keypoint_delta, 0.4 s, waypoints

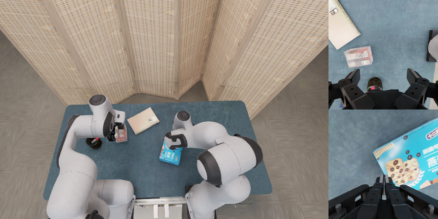R 93 1161 453, -4 100 2, -66 -1 -75, 2. L -279 953 401, -1 100 -3, 1 -3 -100, 85. Camera 1268, 0 86 50, 100 0 0

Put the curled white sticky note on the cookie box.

R488497445484499503499499503 L500500500
